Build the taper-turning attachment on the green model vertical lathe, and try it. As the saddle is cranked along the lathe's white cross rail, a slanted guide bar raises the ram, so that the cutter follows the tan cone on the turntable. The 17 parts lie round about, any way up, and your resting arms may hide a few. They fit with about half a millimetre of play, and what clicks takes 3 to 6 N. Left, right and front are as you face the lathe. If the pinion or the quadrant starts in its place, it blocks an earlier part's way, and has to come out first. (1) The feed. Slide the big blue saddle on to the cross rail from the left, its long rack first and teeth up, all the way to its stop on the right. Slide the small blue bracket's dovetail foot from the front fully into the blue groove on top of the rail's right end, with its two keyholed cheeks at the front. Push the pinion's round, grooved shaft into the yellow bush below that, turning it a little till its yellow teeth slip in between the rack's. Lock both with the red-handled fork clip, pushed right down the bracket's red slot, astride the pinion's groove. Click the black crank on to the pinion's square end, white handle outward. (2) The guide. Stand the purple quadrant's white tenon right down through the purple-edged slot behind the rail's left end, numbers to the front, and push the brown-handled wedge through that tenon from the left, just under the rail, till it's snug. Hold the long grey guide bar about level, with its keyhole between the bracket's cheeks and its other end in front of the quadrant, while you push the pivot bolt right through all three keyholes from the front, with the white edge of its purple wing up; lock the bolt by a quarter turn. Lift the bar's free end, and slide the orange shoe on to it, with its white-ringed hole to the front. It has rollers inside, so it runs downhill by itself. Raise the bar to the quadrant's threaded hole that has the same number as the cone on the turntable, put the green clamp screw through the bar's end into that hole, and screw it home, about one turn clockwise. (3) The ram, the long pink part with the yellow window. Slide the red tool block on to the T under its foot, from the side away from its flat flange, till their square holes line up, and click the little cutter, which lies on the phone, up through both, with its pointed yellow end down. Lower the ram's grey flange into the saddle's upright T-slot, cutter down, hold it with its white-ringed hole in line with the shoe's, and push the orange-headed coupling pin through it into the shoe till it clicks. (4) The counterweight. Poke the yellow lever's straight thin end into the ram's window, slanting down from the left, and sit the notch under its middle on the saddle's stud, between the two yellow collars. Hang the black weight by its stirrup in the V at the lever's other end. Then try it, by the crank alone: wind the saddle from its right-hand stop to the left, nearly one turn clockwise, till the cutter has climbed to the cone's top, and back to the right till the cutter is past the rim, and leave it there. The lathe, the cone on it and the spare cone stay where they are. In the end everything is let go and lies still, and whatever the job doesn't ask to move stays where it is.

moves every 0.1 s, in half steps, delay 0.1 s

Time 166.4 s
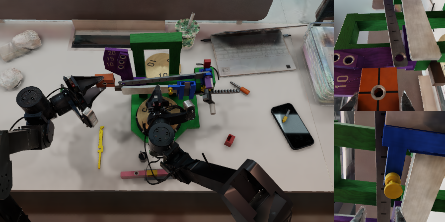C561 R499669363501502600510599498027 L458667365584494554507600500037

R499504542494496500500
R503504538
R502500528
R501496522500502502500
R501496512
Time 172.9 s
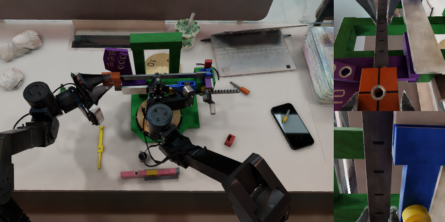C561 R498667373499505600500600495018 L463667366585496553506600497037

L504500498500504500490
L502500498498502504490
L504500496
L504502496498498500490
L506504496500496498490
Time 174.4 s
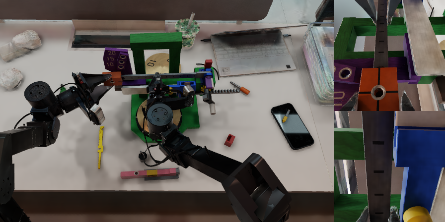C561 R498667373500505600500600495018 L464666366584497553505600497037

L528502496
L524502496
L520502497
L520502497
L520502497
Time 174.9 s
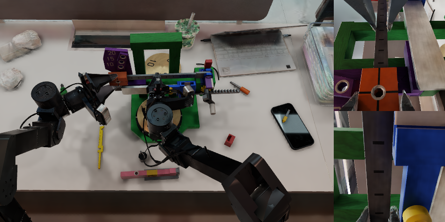C561 R498667373500505600500600495018 L468667366584497554505600497037

L522500497
L526500496
L524502496
L522502497
L524502496
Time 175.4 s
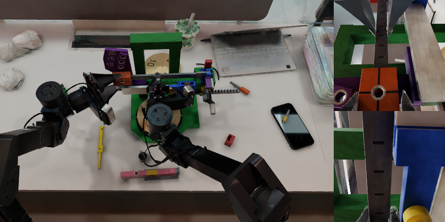C561 R498667373500505600501600495018 L471667366584497554505600497037

L522500497
L522500497
L524500496
L524500496
L524502496
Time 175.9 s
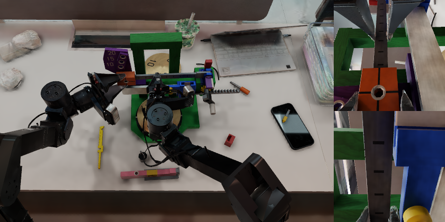C561 R498666373500505600500600495018 L474667366584497554505600497037

L526502496
L526500496
L526500496
L528500496
L524500496
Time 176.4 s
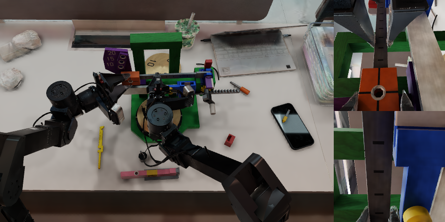C561 R498667373500505600500600495018 L477667367584498554505600497037

L524500496
L526502496
L520502497
L520500499
L518500501500500498500
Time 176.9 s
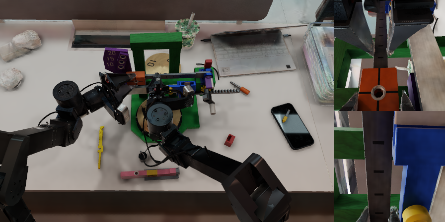C561 R498667373499505600500600495018 L481667367585498553505600497037

L518500503
L512500501
L508500501
L506500502
L504500502
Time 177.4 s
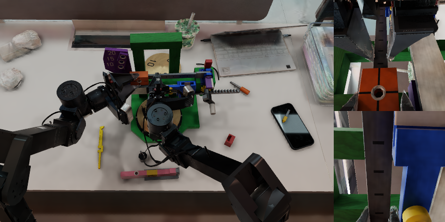C561 R498667373499505600501600495018 L483667367585498553505600497037

hold
hold
hold
hold
hold
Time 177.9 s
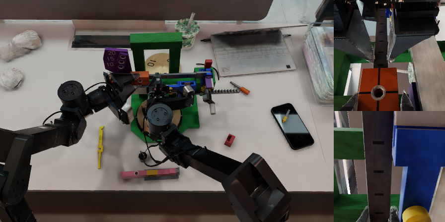C561 R498667373499505600501600495018 L483667367585497553506600497037

hold
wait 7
L500500500500500500514
L500500500500500500509
hold
L500506498
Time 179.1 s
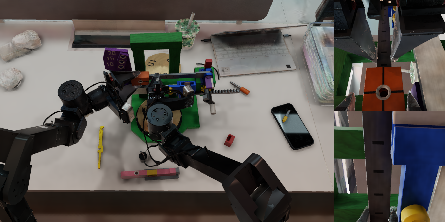C561 R498667372499506600501600494018 L483666367584496554506600498047

L500506498
L500504498
L500504498
L500504498
L500504498
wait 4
L475500492496496498500
R500498502 L451498481492492495500
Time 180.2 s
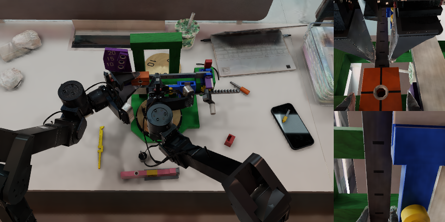C561 R498667373499506600501600494018 L483667366584498554506600495046

L432508477477480486495
L430518473464468478495
R500486502499500516490 L433532488452460471500
R500474500496500532490 L436536508450454467500
R504464500497498538490 L436542526449450463500
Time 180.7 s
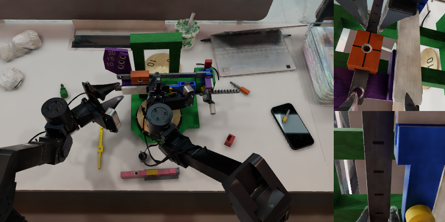C561 R498664373500505600493600495018 L467674362568505573526592470041

R506464500496498534490 L436544534449448459500
R506470500498498526490 L432544537453446457500
R506478500497498518490 L430550535455444457500
R502488500499498510490 L426552533459442457500
R502494500 L426552531463440454500
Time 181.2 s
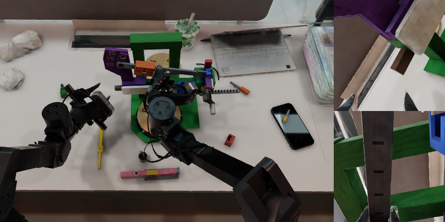C561 R499658373498505600475597495018 L451686369536519591567563460041

L424548527469438454500
L422546525473436454500
L419544518479434455500
L419544512483432457500
L424540505489436459500
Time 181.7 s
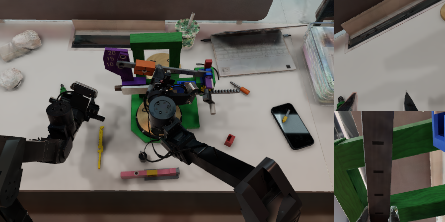C561 R499658373498505600474596494018 L433698373497534594596528493041

L428536503493438460500
L438530498498446466500
L446526496500450474500
L454520495503460480500
L460514495503466484500
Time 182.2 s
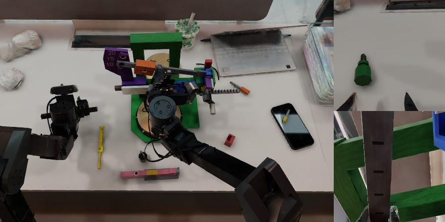C561 R499658373498506600474596494018 L420706372470542586595504532041

L472510498503476490500
L478508499502482494500
L486504499502488498500
L492498501502494500500
L494498500
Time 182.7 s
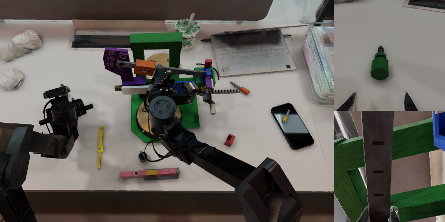C561 R499658373498506600474596494018 L417708371462543582591499542041

L496498502
L496496502
L496496502
L498496502
L498496502
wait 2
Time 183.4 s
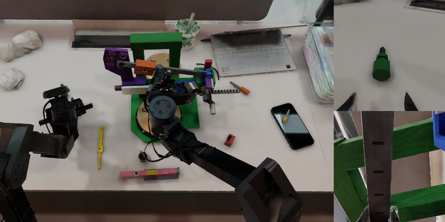C561 R499658373498506600474596494018 L416707371461543582590499543041

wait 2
L493510518
L486518537502500502500
L483524541
L485524541
L488518537
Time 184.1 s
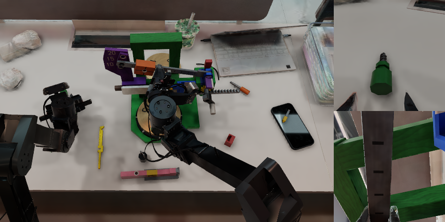C561 R499658373498506600474596494018 L413712379460541582590499545041

L490514531
L494510522
L495510516500500500500
L499506508
hold
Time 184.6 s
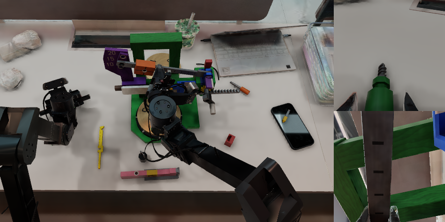C561 R499658373498506600474596494018 L410714384460541582589499545041

L500500500500502500469
L502500500500502500469
L502500502500502500483
L502500500500502500488
L502500500500502500488
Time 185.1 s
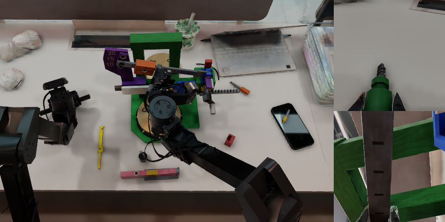C561 R499658373498506600474596494018 L410714384460541582590499544023

L502500500500500500488
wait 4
L502474498502496496490
L504448496505494490490
L531424478515494479490
L559418460522496470490
L588424442525498460490
L596428431527498452490
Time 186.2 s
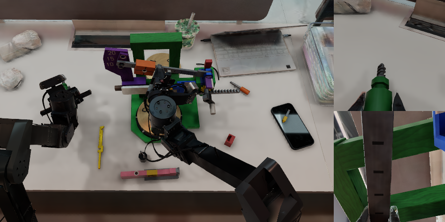C561 R499658373498506600474596494018 L421699377466538586587478544023

L598424433530500444490
L598418439532502440490
L596410443532504434490
L596406443529506430490
L594408441527510426490
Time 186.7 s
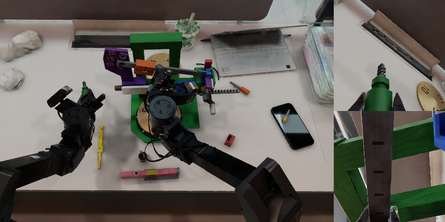C561 R499658373498506600474596494018 L447678362486526595566430529023

L594414439523514422490
L583420448517516425490
L575422457515516427490
L562436474510516439490
L553440488508516447490
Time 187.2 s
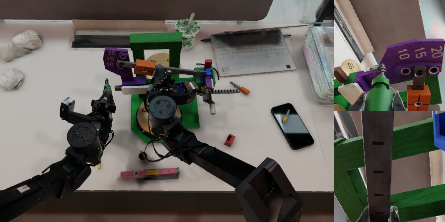C561 R499658373498506600474596494018 L467659351510513599520403511023

L544446497507514459490
L540452499508514467490
L525470512505508480490
L510484523501504490490
L503494518
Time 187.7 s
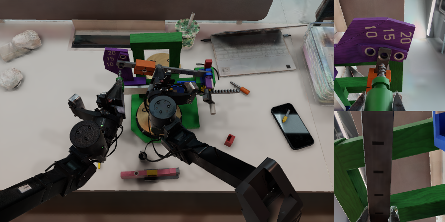C561 R499658373498506600474596494018 L474651352519506598499400506023

L503496508
L504496502
L504496500
L504496502
L502498500
hold
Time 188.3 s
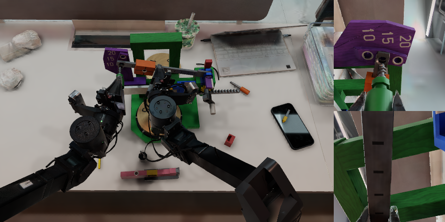C561 R499658373498506600474596494018 L474651354519505598498400506023

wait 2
L502500504500498500490
L503500508
L501500510
L499498510500496500490
L499498510
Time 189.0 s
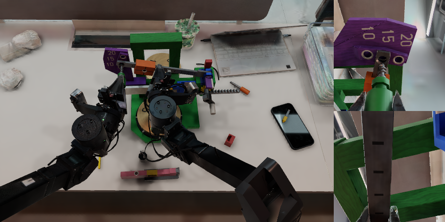C561 R499658373498506600474596494018 L475651355519506598498400506023

L497500510
L497500510
L497498510
L499498510
L501502508
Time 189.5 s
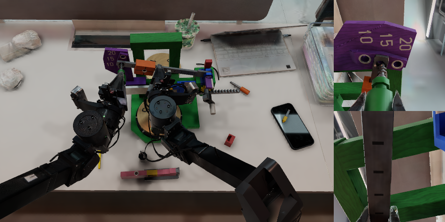C561 R499658373498506600474596494018 L474650357518506598498400506023

L501502508
L499500508
L499498508
L499498508
L499498510
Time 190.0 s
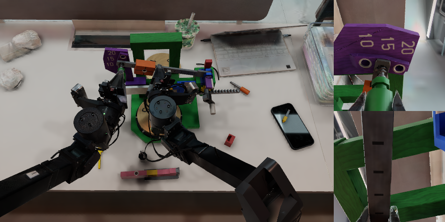C561 R499658373498506600474596494018 L474651359518506598498400507023

L497498514500498500490
L499498512
L499498512
L499500514
L501500510
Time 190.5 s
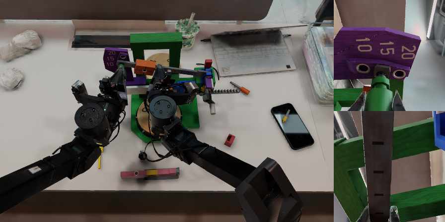C561 R499657373498506600474596494018 L474651362517506598498400507023

L500500500
hold
hold
hold
L500500502500500500518
L500500502500500500518
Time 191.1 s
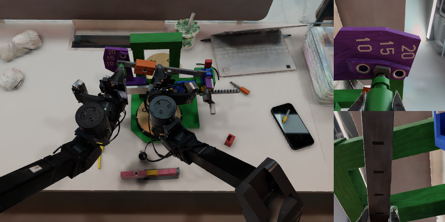C561 R499657373498506600474596494018 L474651362517506598498400507028

L500500502500500500512
L500502500
hold
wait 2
L490498501500484500500
L478496501502468500500
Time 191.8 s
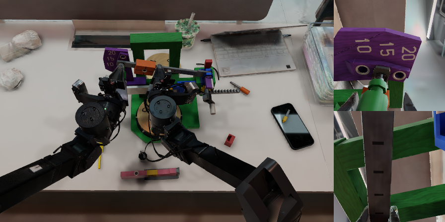C561 R499658373498506600474596494018 L474651362515506599498400507040

L482496501502464500500
L490496499502470500500
L502498498502480500500
L506498498502486500500
L504498498500492502469
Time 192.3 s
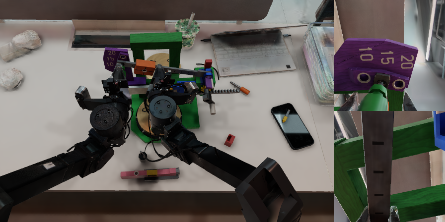C561 R499658373498506600474596494018 L473651362495505600496400505040

L498498498500496502469
L496498500500498502483
L496498500500498502487
L498500500500498502487
L498500500500498502487
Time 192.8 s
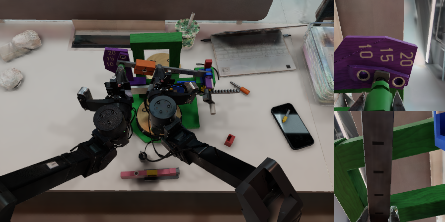C561 R499657373498506600474596494018 L474650362495505600497400505024

hold
hold
hold
hold
R500500500500500500514
R500500500500500500509
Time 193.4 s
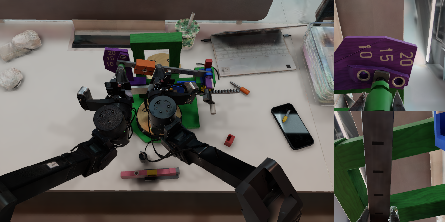C561 R499658373498506600474596494021 L474650362494505600497400505024

R498500500500500500505
R496500500
R496500500
R496500498
R496500498
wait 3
R499496480
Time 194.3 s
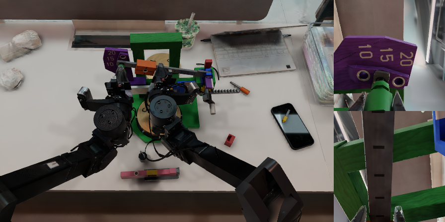C561 R500658373498506600474596494027 L474650362494505600497400505024

R501494458502500502500
R518492445502498502500
R532492442502494502500
R564496466
R590498490502500500500
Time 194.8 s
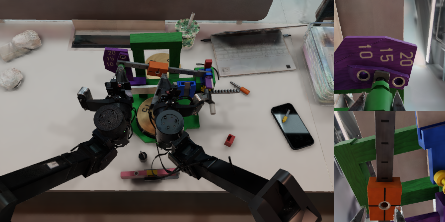C561 R505657362494506600474596493027 L473650362494505600497400505024

R594500500
R582500496500502500500
R564502494
R556504492500500500500
R546506495500502500500
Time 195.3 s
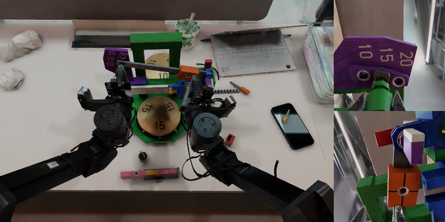C561 R525657361497506600474596493027 L474650362494505600497400505024

R538504495
R520502497
R510500497
hold
hold
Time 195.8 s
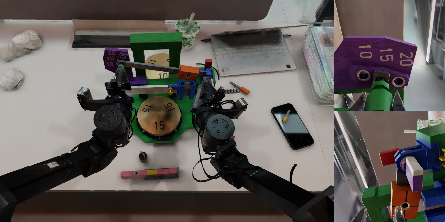C561 R530657361497506600474596494027 L473650362494505600497400505024

hold
L500498500497500542490
L500498502496498586490
L500500506495498611490
L499498508494498617490
L500498506494500619490
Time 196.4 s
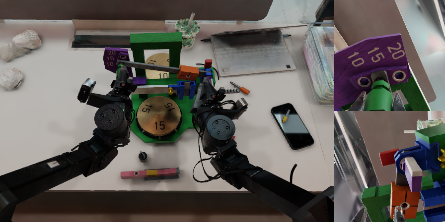C561 R530657360497506600474596494027 L473651362491504600546412507024

L498498504494500621490
L498496504496500621490
L500496504496500619490
L500494504496500619490
L500494504496500619490
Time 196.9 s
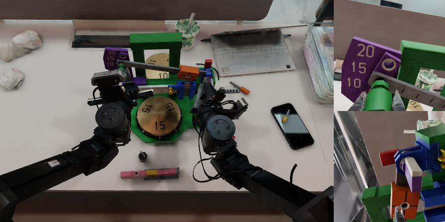C561 R530657360497506600474596494027 L473651363490500599599486510024

L502494504496500619490
L502494504496500619490
L502494502496500619490
L504494502496500619490
L504494502496502619490
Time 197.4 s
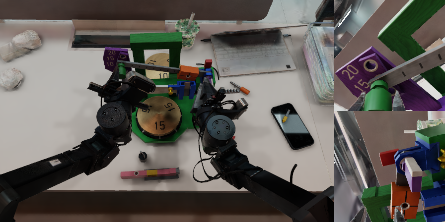C561 R530657360497506600474596494027 L472651363492496600561579508024

L504494504496502617490
L506496506496502617490
L506496506496502617490
L506496506496502619490
L506496504494504619490
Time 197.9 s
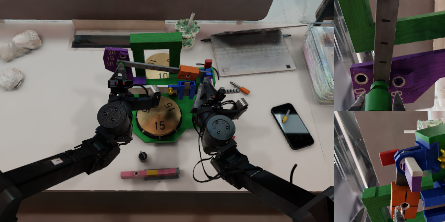C561 R530657360497506600474596494027 L472650364496496600472596503024

L506496504494504619490
L506498504494504619490
L506500504494504619490
L506500504494504619490
L506500502495504575490
